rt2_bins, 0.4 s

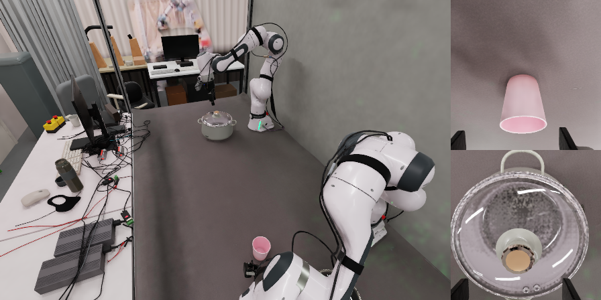R 360 -552 273, -19 6 -98, -39 -92 2, 89. L 520 563 136, -33 -61 -72, 87 -49 1, 88. Camera 778 856 950, -27 -75 -61, -94 34 0

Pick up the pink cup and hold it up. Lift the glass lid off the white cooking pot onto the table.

0 126 128 120 129 128 128 0 122 117 117 128 130 129 0
